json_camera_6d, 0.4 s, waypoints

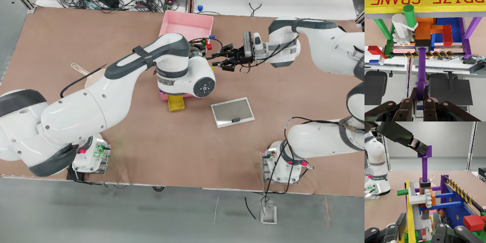R 153 -295 929, -96 6 28, 3 -95 30, 42. L 19 -328 836, -13 -65 75, -99 15 -4, 9. Camera 1090, 1 -32 -95
{"right": {"position": [0.153, -0.295, 0.929], "rotation": [-0.285, -0.293, -0.913, 0.030, -0.954, 0.297], "gripper": 0.042}, "left": {"position": [0.019, -0.328, 0.836], "rotation": [0.086, 0.744, 0.663, -0.988, 0.149, -0.039], "gripper": 0.009}}

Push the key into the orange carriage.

{"right": {"position": [0.153, -0.294, 0.929], "rotation": [-0.286, -0.295, -0.912, 0.029, -0.954, 0.300], "gripper": 0.042}, "left": {"position": [0.022, -0.321, 0.859], "rotation": [0.085, 0.745, 0.661, -0.988, 0.151, -0.042], "gripper": 0.000}}
